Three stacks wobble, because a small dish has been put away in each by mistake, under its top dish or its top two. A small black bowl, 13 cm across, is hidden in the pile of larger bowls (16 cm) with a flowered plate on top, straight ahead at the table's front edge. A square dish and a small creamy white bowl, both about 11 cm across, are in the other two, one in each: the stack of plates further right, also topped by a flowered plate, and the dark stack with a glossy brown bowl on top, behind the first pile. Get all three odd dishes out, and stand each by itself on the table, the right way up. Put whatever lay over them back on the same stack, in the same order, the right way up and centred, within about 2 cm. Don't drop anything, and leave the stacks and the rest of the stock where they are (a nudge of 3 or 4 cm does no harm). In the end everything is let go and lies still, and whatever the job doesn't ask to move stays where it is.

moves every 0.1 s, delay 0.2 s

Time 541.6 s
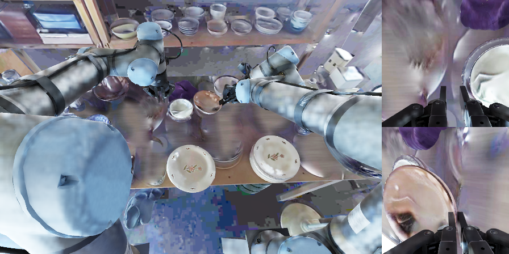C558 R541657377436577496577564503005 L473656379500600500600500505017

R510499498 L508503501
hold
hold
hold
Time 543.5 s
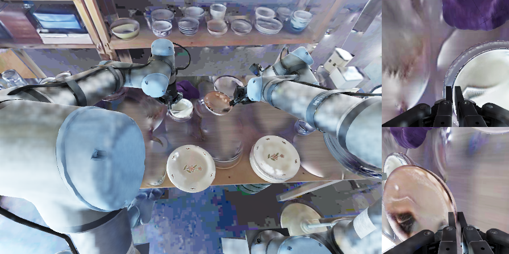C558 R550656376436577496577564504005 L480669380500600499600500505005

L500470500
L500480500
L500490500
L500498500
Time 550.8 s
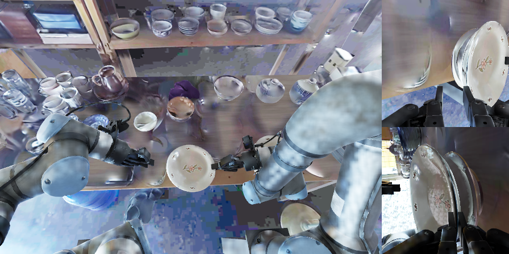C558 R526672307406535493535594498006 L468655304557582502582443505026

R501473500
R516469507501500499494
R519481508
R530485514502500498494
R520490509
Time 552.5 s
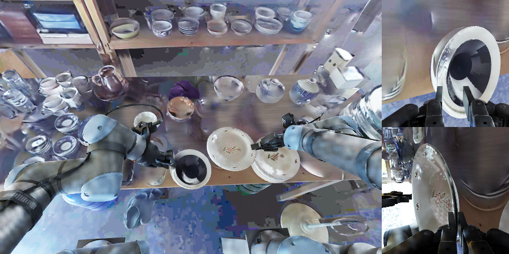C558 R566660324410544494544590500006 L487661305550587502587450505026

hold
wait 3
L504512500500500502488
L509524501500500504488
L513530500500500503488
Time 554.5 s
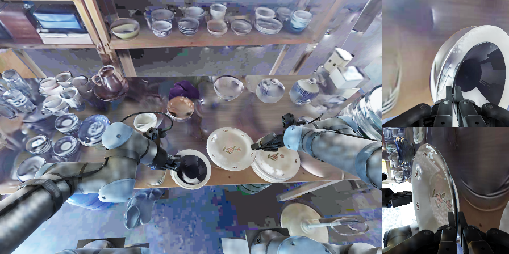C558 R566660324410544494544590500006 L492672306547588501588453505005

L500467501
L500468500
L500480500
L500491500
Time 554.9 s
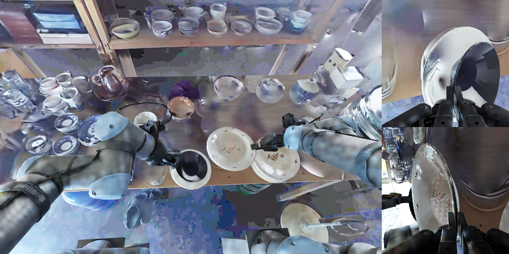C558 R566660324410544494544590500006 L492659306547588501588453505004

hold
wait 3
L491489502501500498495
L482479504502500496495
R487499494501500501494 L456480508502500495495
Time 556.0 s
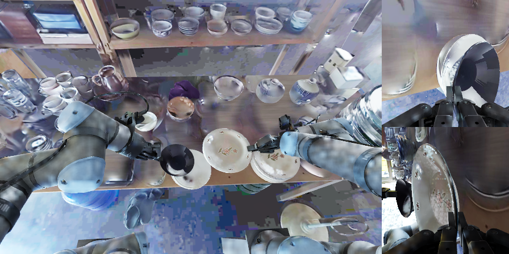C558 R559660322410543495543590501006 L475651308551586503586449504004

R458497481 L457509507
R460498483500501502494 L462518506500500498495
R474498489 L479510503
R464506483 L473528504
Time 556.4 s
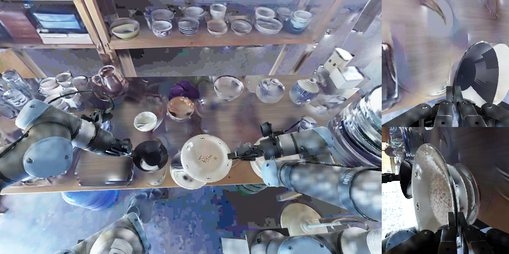C558 R540659313409541495541591502006 L453653312553585504585447504004

R465514484500500501494 L481539503
R472526488 L478550503500500499495
R488531495 L484546502
R500526501 L492534500
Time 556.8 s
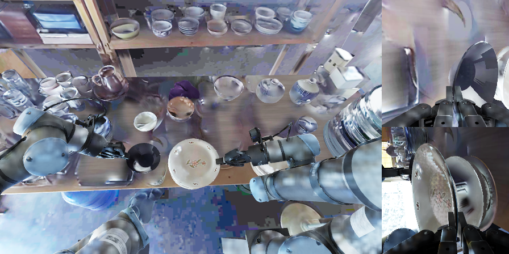C558 R529660309408540496540592502006 L445661313554584505584445503004

R501519500 L497525500
R500508501500500500515 L500511500500500499516
R500503501500500500515 L501505500500500499516
R500499501501500500515 L501500500500500500516
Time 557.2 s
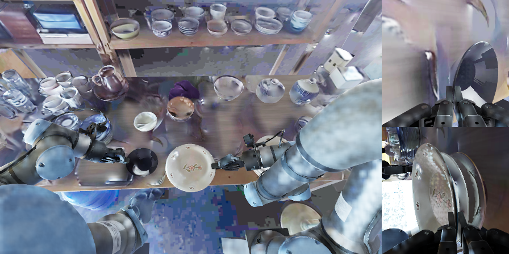C558 R526670307408540495540592502006 L441676314555583505583445503004

L501500500500500500506
hold
hold
hold
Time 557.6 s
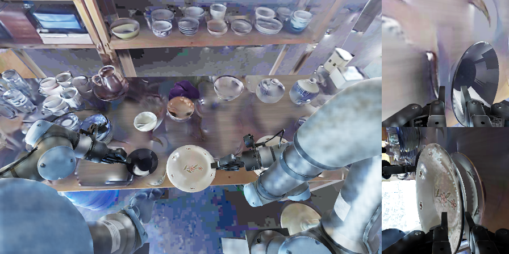C558 R526670307408539496539592502021 L441676314555583505583444503020

hold
R513494501 L492486499
R527488502 L483472499
R545474500500504501500 L490448503500500503500
R552466498500507501500 L506436507500501505500
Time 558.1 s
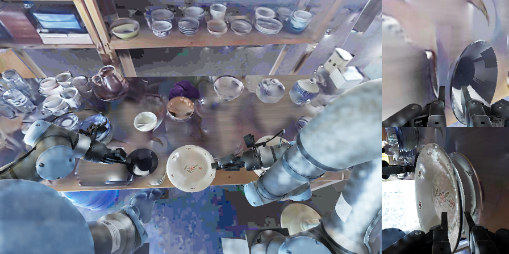C558 R527670307408540495540592502021 L441676314556583504583444504020

R560460495501511501506 L533437510500501507500
R562460493502513501506 L548448510499500506500
R567471490502516501507 L567471508499500506500
R570480488501518501500 L574485507499500506500
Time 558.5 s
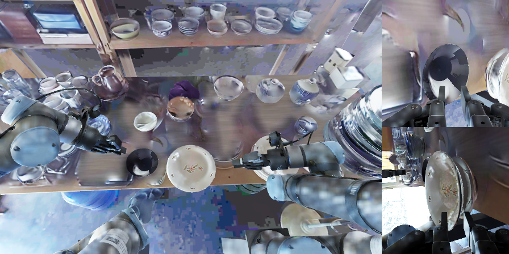C558 R548657306408539504539592498024 L444653316551586504586449503020

R573493486501519501500 L579498506500500506500
R573498485501520501500 L578499505499500505500
R574502484501520501500 L578498506499500505500
R574502484501520501500 L578498506499500505500
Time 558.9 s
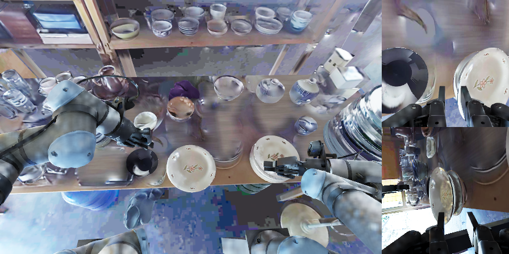C558 R573651302411538525536593490028 L471648319545589503589455504020

R574503484501520500500 L578499506500500505500
R573505485501520500500 L578499506500500505500
R562523492501518501500 L578502505499500505500
R551541498501517501500 L579505504499500505500
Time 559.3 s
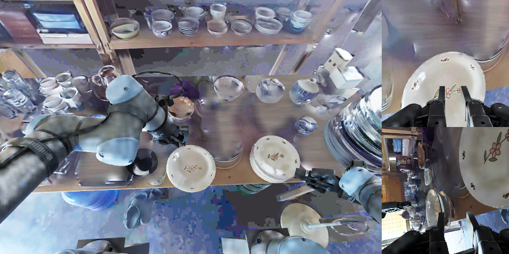C558 R600652296420536547532593483028 L499647321539592502592461504020

R530549504501512501500 L577512500500500503500
R518543506500508501500 L577516498
R505525505500503501500 L574522496
R502510502 L573525495
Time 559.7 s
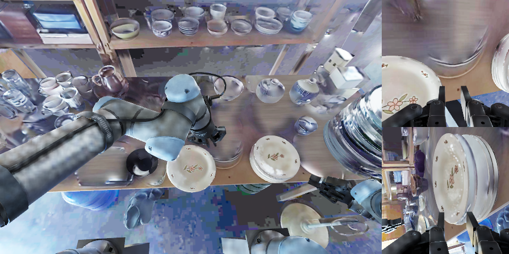C558 R617664295429535562528594478028 L525649322534594501594466505020

L561523495
L550518496
L526509499
L511503500
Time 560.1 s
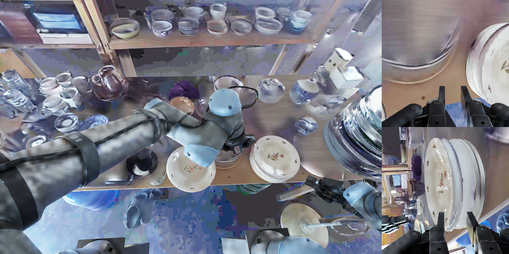C558 R618670297431535563526594477028 L551658320534594501594466505020

hold
hold
R494507512499503500500
R488515523498507500500
R480519529497506501500
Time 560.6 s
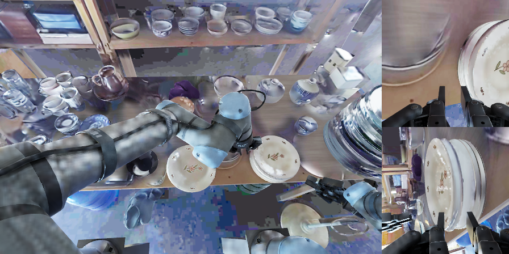C558 R618670297431535564527594477028 L557660319534594501594466505020

R479517526498504501500
R480513521
R483511516
R491506509500500501472
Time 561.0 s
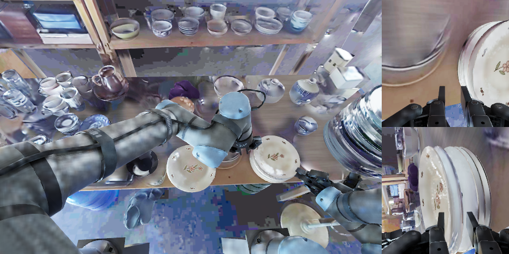C558 R612676306435536567525593474028 L557660319534594501594466505020

R495503504499500501472
R500500500500500500474
R500500500500500500486
R503496497501500499485
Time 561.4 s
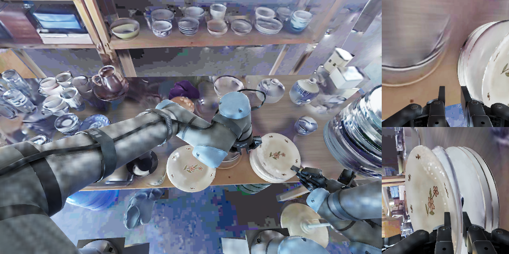C558 R610677310436536568524593474015 L557660319534594501594466505020

R502497499500500499485
hold
hold
hold
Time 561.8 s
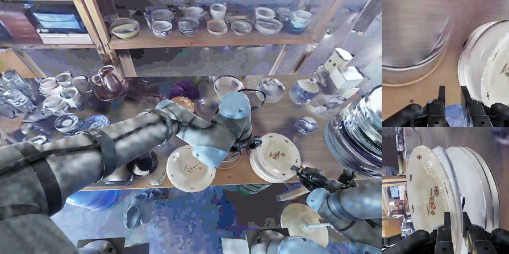C558 R610676309436536568525593474014 L557660319534594501594466505020

hold
R500493500
R500485500
R500477500
R500476500501500500487
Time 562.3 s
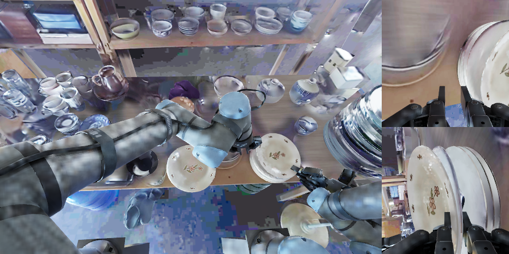C558 R610675309436536567525593474013 L557660319534594501594466505020

R500476500501500500488
R500476501501500500488
R501484501
R500492501
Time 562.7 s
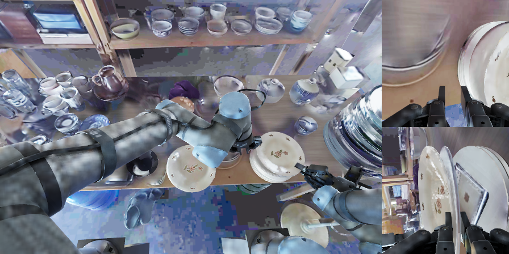C558 R610668309436536567525593474012 L557660319534594501594466505020

hold
hold
hold
hold
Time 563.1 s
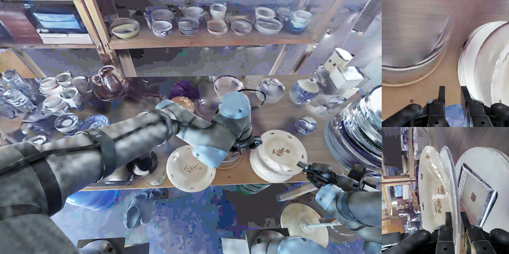C558 R610664309436536568525593474012 L557660319534594501594466505020

R513499499500503500490
R526500498500507500490
R543500497500511500490
R548500496500512500490
R553499496500513500490 L513506498499495501500
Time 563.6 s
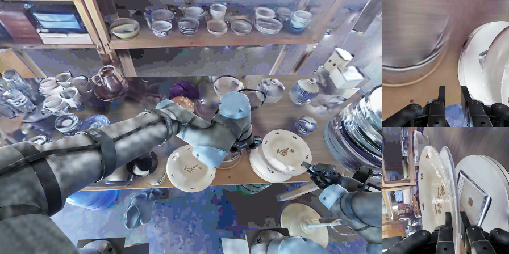C558 R616664309439536571524593473012 L557660319534594501594466505020

R552500496500513500490 L526511497499491501500
R546500497500512500490 L545519494500484500500
R540500497500510500490 L553523493500482500500
R523500498500506500490 L551523493500482500500
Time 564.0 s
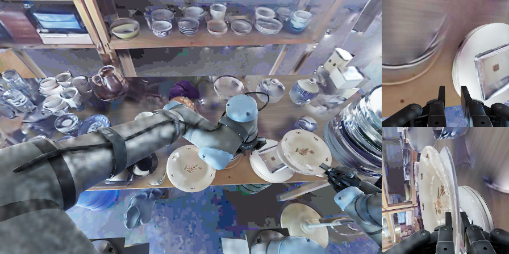C558 R634664308451536580519593469012 L563662319533594504593466512020

R510500499 L542519494499486500500
L523511496500492500500
L510506498500497500500
L500502500
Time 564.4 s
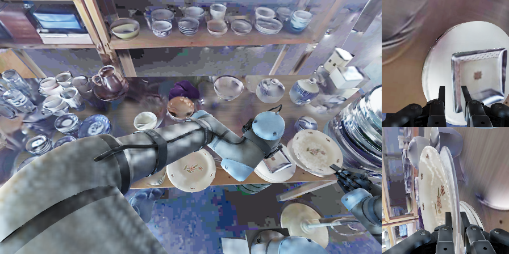C558 R642663307457536583517593468012 L580668317532594510589466530020

L500502499
L500503499
L500503499
L500502499
hold
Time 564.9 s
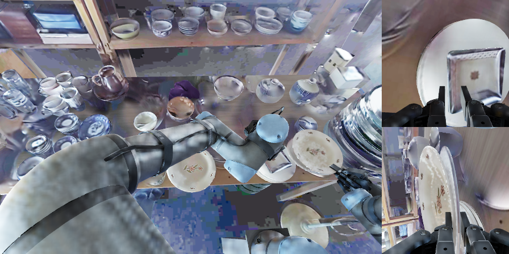C558 R642663307457536583517593468012 L581669317532594511589466532020

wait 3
L505512499
L510523499500499500500
L511528500
L509523503
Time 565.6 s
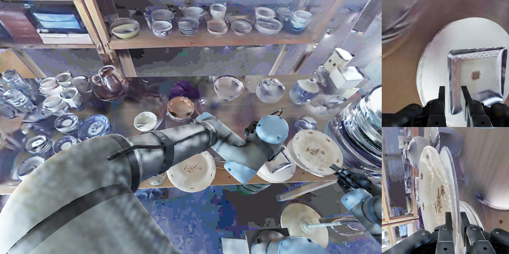C558 R642663307457536583517593468012 L582672316532594511589466532020

L505515503
L504510502
L502504501500500500479
L501502502500500500479
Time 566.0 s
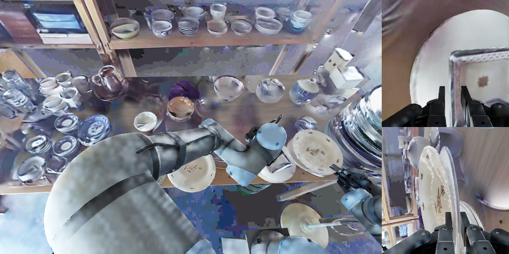C558 R642663307457536583517593468012 L585680316532594511588466532020

L500499502500500500480
L499500501500500500486
L499500502500500500486
L499500502500500500486
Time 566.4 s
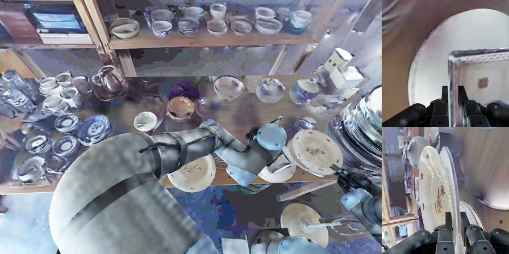C558 R642663307457536583517593468012 L586680317532594511588466532014

L500495501502500496490
L501491501504500491490
L501485500505500486490
L501483500505500485487
L501482500505500484488
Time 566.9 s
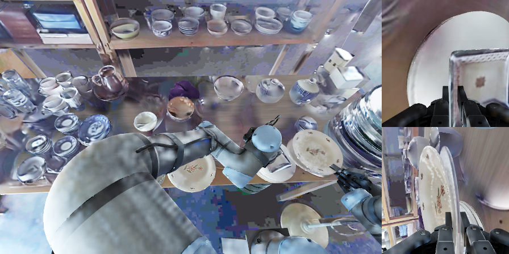C558 R642663307457536583517593468012 L586679317538591514586459531012

L502483500506500484492
L502483500506500484494
L502482500506500485495
L501484500505500486495
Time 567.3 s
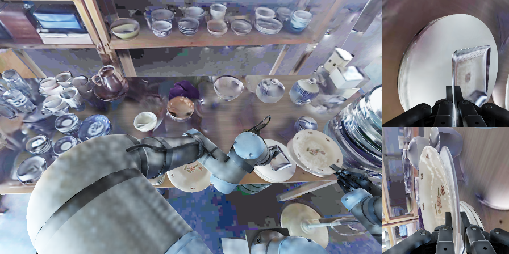C558 R642663307457536583517593468012 L586673317555581519576441528004

L501485500505500486495
L500492500503500491495
L500496500501500496495
hold
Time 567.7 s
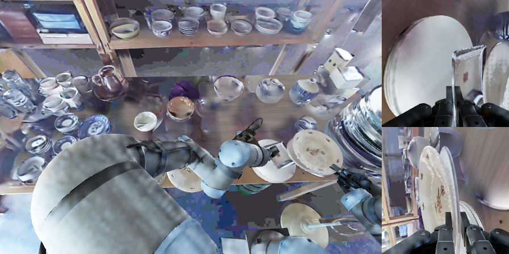C558 R642663307457536583517593468012 L586668317569569524564427523004

hold
hold
hold
hold
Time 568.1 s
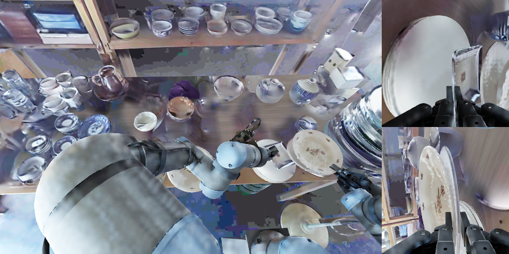C558 R642663307457536583517593468012 L586668317570567525563426523004

hold
L493499513500503499496
L487498526500506499496
L476499546500510498496
L472500554499513498496
L466501563499515497496
L466500563499515497496
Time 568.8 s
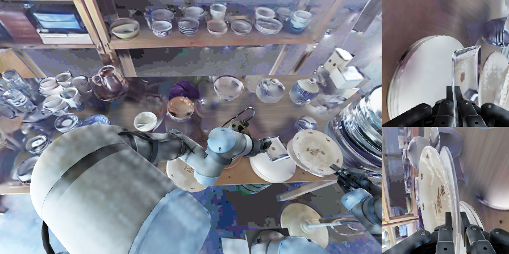C558 R642663307457536583517593468012 L581667328573566518564425518004

R484500501500496500490 L467505561500514497496
R468501502500492500490 L469510558499512497496
R447501505500486500490 L473520551499510498496
R437500506500484500490 L475525547499508498496
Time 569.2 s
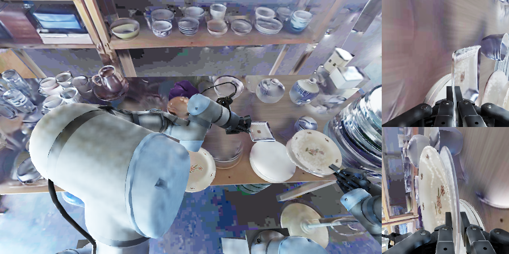C558 R639664307455536582518593468012 L569667351577563504563423507004

R434504506500483500490 L482531533500506499496
R438509505500485500490 L487532524500504499496
R462522503500490500490 L495527510
R482531501500496500490 L498521504
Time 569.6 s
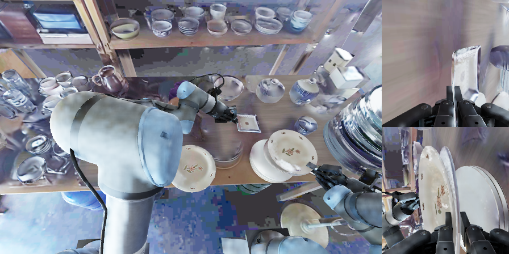C558 R617665309440536571523593472012 L560676366579561496561421501004

R499530500 L499512499500500500517
R499523500 L499508499499500500517
R499517500 L499504499499500500517
R499518500 L499504499499500500506
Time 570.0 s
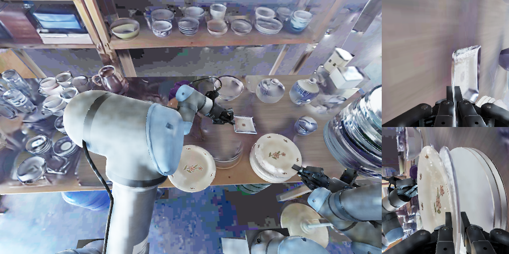C558 R610674310436536568525593474012 L559682368579561496561421500009

R500511499500500500514 L499503500
R500506499 L500503499
R500501499500499500511 L500503499
R500504499 L500502499
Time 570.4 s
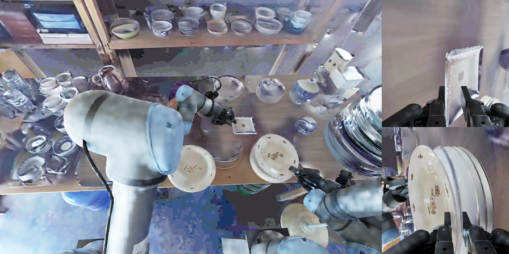C558 R610678310436535568525594475017 L559683368579561495561421501020

R500506498 L500502499
R501506499
R501502497
R501506498
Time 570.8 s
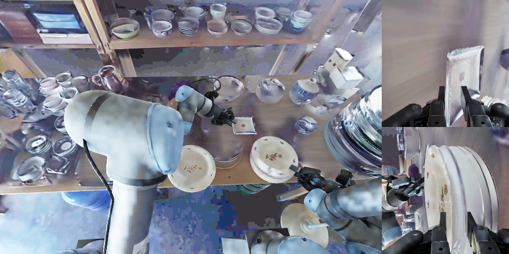C558 R609677310435535568525594476024 L559683368579561495561421501020

R500500500500500500500
R500500500
R503498504
R503498504
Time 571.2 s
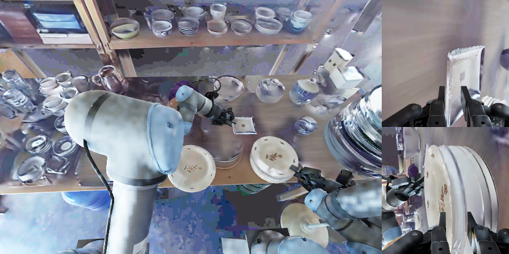C558 R610677310435535568525594476024 L559683368579561495561421501020

R503501503
hold
hold
hold
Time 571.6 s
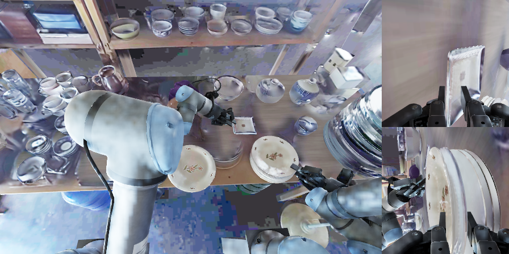C558 R610677311435535568525594476025 L559683368579561495561421501020

hold
R503499497500502500500 L488491501
R506498494500503500500 L476481502
R509498491500505500500 L467460503
R509498491500505500500 L469446503
